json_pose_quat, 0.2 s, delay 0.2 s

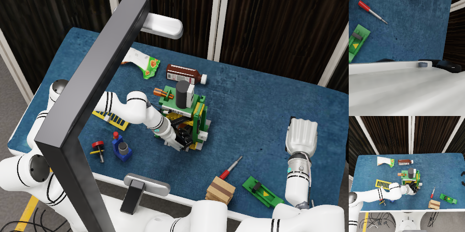R 421 -377 274, 38 30 -87, 89 12 43, 35, tips -14 73 141, -26 125 140, -27 81 80, -45 84 77, -63 89 72. L 446 -56 135, 89 -44 -13, -15 -1 -99, 17, tips 11 83 137, 24 119 137, 30 85 81, 49 88 78, 67 93 74. Camera -295 -242 1502, 47 16 -87, 31 -95 0
{"right": {"position": [0.421, -0.377, 0.274], "rotation": [0.054, 0.616, 0.747, 0.246], "gripper": 0.035, "thumb": [-0.014, 0.073, 0.141], "index": [-0.026, 0.125, 0.140], "middle": [-0.027, 0.081, 0.080], "ring": [-0.045, 0.084, 0.077], "little": [-0.063, 0.089, 0.072]}, "left": {"position": [0.446, -0.056, 0.135], "rotation": [0.328, -0.420, 0.623, -0.573], "gripper": 0.017, "thumb": [0.011, 0.083, 0.137], "index": [0.024, 0.119, 0.137], "middle": [0.030, 0.085, 0.081], "ring": [0.049, 0.088, 0.078], "little": [0.067, 0.093, 0.074]}}

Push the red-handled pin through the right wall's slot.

{"right": {"position": [0.403, -0.333, 0.238], "rotation": [0.025, 0.517, 0.840, 0.162], "gripper": 0.033}, "left": {"rotation": [0.329, -0.420, 0.623, -0.572], "gripper": 0.000, "thumb": [0.010, 0.083, 0.138], "index": [0.024, 0.118, 0.136]}}
